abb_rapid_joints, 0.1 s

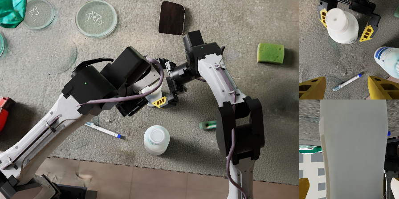R joints 20 134 105 -65 -61 87, 359 9 93, -33 82 -47, -93 -37 1, 93. L joints -39 97 105 -78 -2 8, 290 54 253, 29 -19 -94, -72 -69 -8, 48. Camera 53 -19 1049, 27 3 -96, 12 -99 0
T_ROB_R: MoveAbsJ [20.1,133.7,104.7,-64.7,-61.3,86.6], vmax, fine, tool0;
T_ROB_R: g_MoveTo 93.1;
T_ROB_L: MoveAbsJ [-39.4,96.6,105.5,-78.4,-1.8,8.2], vmax, fine, tool0;
T_ROB_L: g_MoveTo 48.5;

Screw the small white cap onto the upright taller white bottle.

T_ROB_R: MoveAbsJ [15.7,135.8,112.0,-77.5,-60.7,77.7], vmax, fine, tool0;
T_ROB_R: g_MoveTo 94.0;
T_ROB_L: MoveAbsJ [-36.7,95.5,105.1,-78.7,-1.3,8.3], vmax, fine, tool0;
T_ROB_L: g_MoveTo 49.5;
